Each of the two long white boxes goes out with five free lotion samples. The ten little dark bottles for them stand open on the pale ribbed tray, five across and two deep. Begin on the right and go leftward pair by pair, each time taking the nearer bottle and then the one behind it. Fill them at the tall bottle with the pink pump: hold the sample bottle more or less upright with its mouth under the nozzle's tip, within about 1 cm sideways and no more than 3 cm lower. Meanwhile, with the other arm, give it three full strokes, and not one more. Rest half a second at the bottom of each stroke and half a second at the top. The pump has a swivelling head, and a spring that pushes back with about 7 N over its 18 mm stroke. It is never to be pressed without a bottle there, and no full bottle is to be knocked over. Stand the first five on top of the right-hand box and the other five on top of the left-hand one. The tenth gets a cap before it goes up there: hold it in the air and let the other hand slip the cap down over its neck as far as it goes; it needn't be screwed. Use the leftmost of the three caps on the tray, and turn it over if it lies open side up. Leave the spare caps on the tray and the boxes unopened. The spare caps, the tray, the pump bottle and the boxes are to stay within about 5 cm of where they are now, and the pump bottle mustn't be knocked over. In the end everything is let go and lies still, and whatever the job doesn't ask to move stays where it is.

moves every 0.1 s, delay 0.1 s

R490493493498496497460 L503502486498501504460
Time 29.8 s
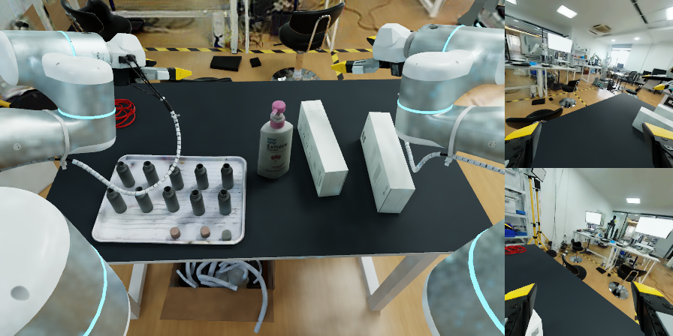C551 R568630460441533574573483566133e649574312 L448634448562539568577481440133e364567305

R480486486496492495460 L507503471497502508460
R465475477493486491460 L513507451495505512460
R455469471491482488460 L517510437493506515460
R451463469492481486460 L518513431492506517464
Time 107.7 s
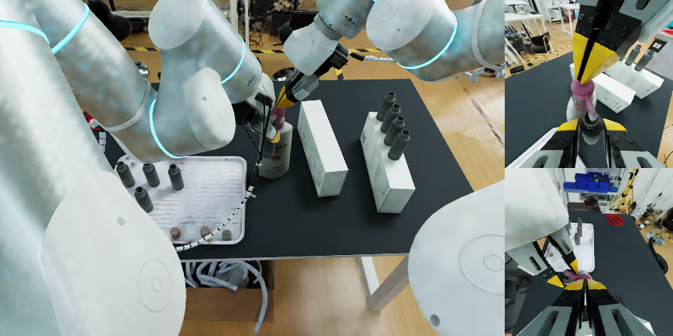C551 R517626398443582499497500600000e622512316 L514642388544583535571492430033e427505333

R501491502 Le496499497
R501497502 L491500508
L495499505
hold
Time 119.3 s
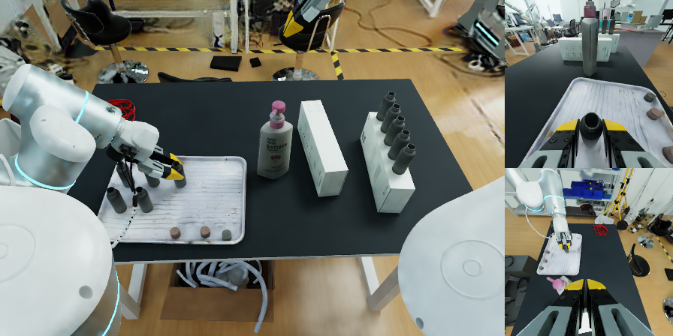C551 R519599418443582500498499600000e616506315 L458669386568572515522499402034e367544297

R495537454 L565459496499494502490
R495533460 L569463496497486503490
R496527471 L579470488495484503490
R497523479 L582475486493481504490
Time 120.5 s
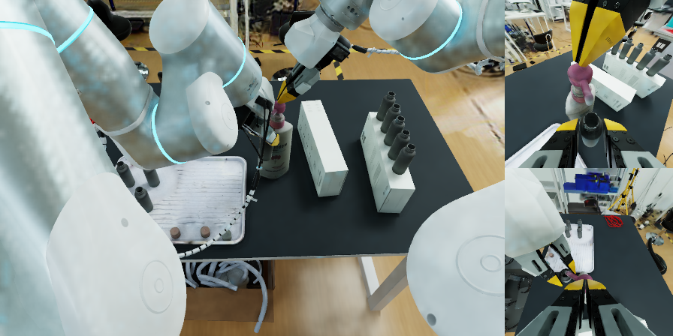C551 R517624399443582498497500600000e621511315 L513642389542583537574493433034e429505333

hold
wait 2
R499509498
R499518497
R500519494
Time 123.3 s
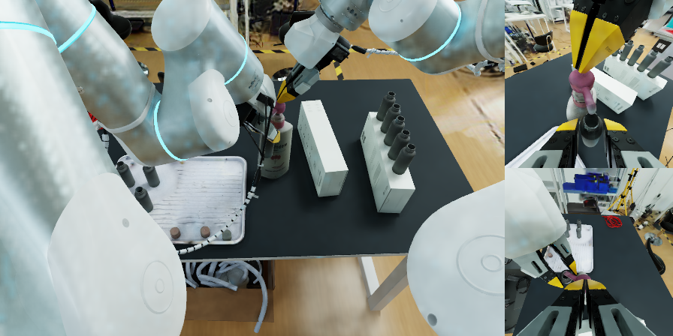C551 R517626399443582500498499600000e621512316 L513642389542583537574493433034e430505333

R500515494
R500511496
R500509496
R500507496
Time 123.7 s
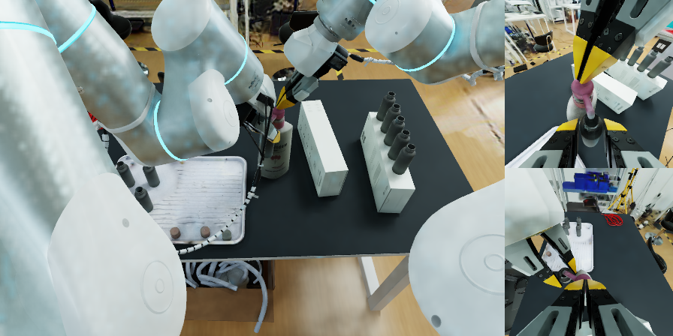C551 R517630399443582499498499600000e621513318 L513642389542583537574493433034e430505333

R500505496
R500505496
R500505496
R500505496
R500505496
R500497496
R500490496
R500485499
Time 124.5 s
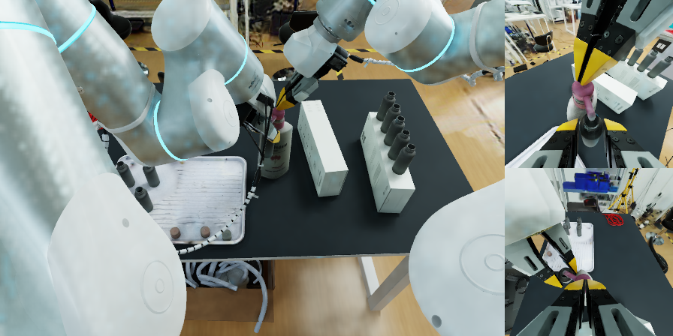C551 R517628398443582499497500600000e621513317 L513642389542583537574493433034e430505333

R501484502
R501491501
R501497501
hold
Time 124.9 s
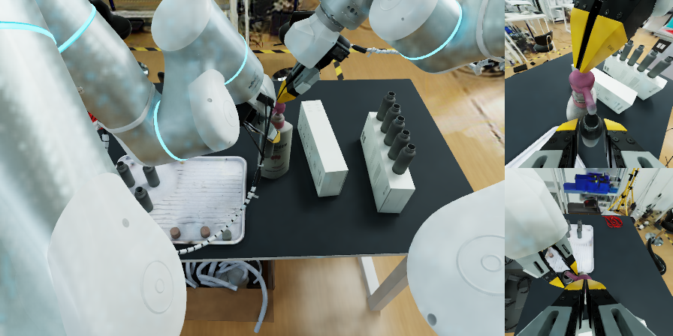C551 R517624399443582499497500600000e621511315 L513642389542583537574493433034e430505333

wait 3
R500509498
R500518497
R499519495
R499515494
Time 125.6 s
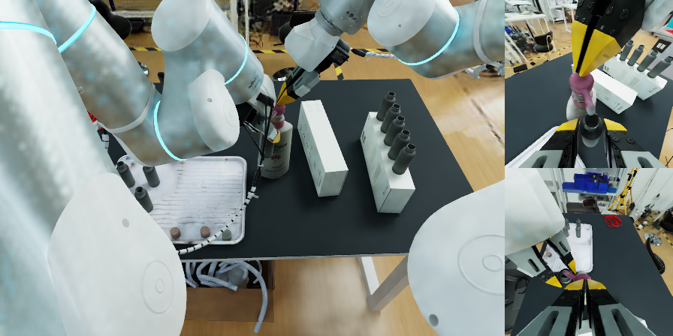C551 R517628399443582500498499600000e621512317 L513642389542583537574493433034e430505333

R499510496
R499509496
R499507496
R500505496
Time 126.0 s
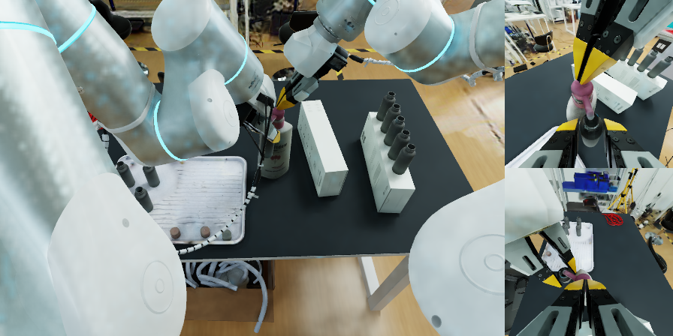C551 R517630399443582500498499600000e621513318 L513642389542583537574493433034e430505333

R500505496
R500505496
R500505496
R500505496
R500505496
R500505495
R500505495
R500505495
R500497495
R500490495
R500485499
R500484502
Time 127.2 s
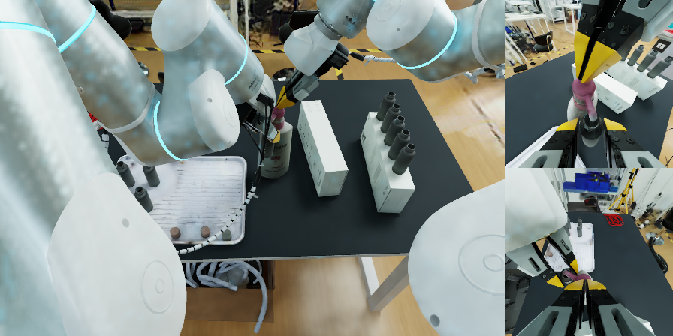C551 R517627398443582499497500600000e621512316 L513642389542583537574493433034e430505333

R500491502
R500497501
hold
hold
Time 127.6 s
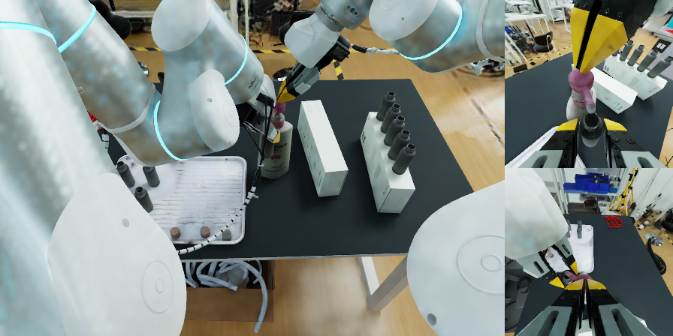C551 R517624399443582499497500600000e621511315 L513642389542583537574493433034e429505334

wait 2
R500484503 L503498485503502498490
R501468507 L506495470505504497490
R504452530 L532498464506507495490
R506447545 L555496472508508494490
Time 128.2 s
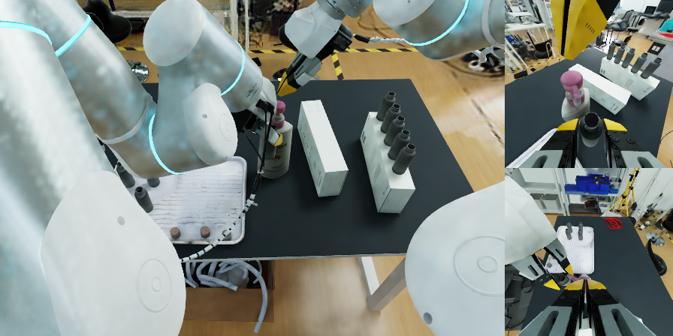C551 R518612404443582497496502600000e619508314 L520638383548576544570498429034e433510339

R507447554 L567501495507505495490
R506451554 L568504517505500496490
R504464542 L554503527503495497490
R503473532 L548503518499493495490e519551537
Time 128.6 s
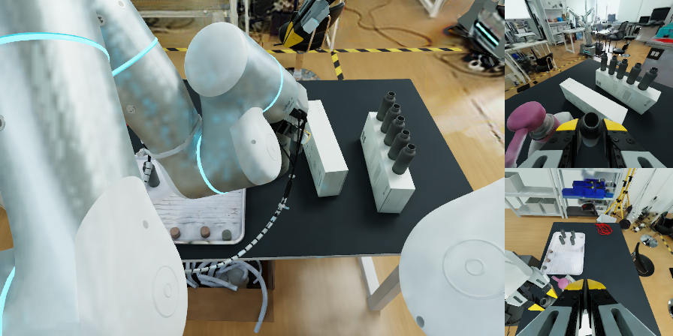C551 R520595421443582498497500600000e615505316 L536639392545572553574503433034e445522352

R501488515 L537503519499491496490
R499496506 L534502523499490496490
L532505540499485497490e524561530
L532508557499479497490e531581532
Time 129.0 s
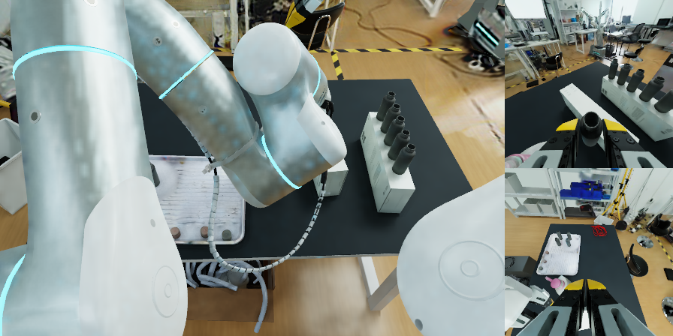C551 R520593424443582499498500600000e613505317 L543641407533572561586504449034e454542363

L533512563499476494490
L525517565498475494490
L509518558498478497490e534580510
L504517549498480496490e530573503
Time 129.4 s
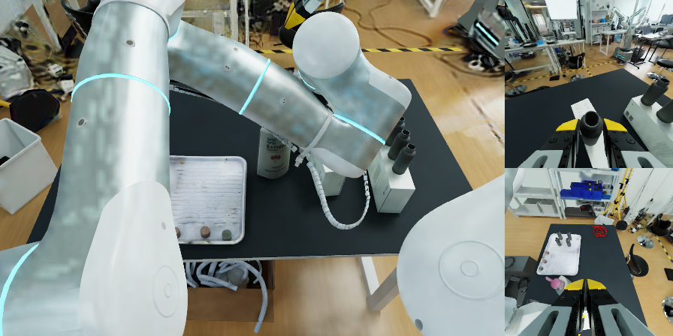C551 R520593424443582499497500600000e613505317 L548643429518570569596502473034e463564369

L502519529498487497490
L500523514497493499490
L499519505
L501511504
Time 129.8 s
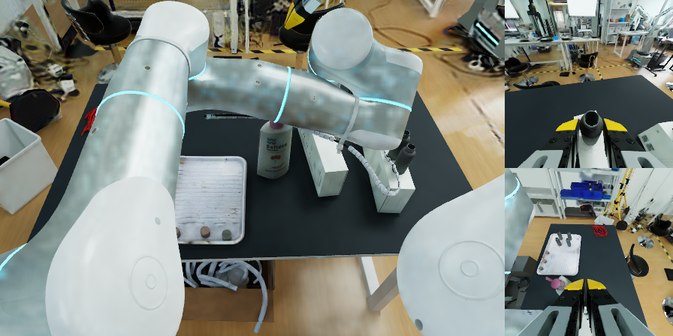C551 R520593424443582499497500600000e613505317 L548648438512571569599499485034e469579369

L500506502
L499505501
L499503500
L499503500
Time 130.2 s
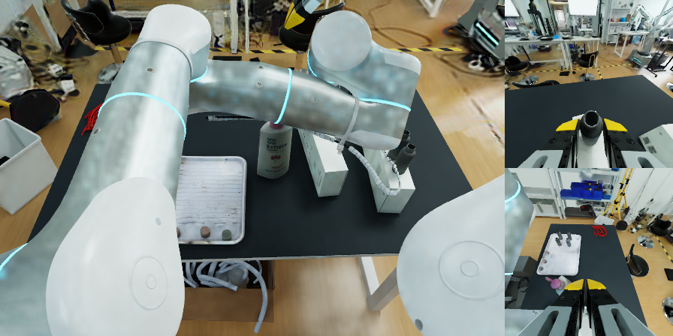C551 R520593424443582499497500600000e613505317 L548649438512571570599498485034e470580369

L499503500
L499503500
L499503500
L499503500
L499503500500500501514
L499503500500500501514
L499503499500500500510
hold
